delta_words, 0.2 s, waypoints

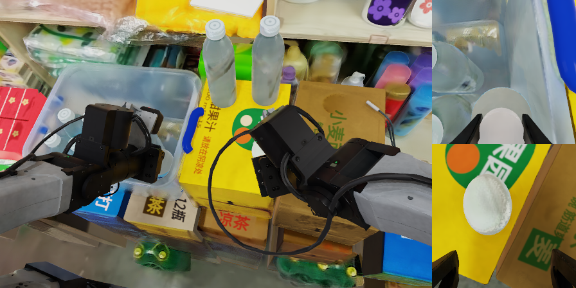R 72 527 222, -10 87 49, 97 -2 24, 72. L -188 563 273, 18 83 53, 95 0 -32, 30. Camera 590, -9 89 46, 100 10 0

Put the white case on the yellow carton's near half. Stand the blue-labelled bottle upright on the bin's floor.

R right 35 up 22 away 8 tipaway 1 tipleft 1 close 1 L left 2 down 8 near 7 tipnear 2 close 30
